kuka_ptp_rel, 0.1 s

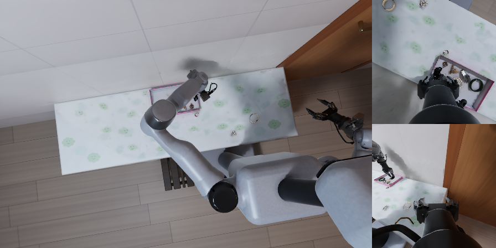R joints -120 58 82 114 31 -20 -51, 288 -438 231, 71 33 -62, 40 -92 -3, 88. L joints 149 57 -79 -84 3 -11 49, 478 190 79, 0 0 -100, -45 89 1, 26. Camera 212 297 1284, 8 -2 -100, -17 -99 0

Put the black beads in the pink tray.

L: PTP_REL {A1 0.08, A2 -0.50, A3 0.24, A4 0.39, A5 0.15, A6 -0.50, A7 -0.37}
L: GRIP(22.1)
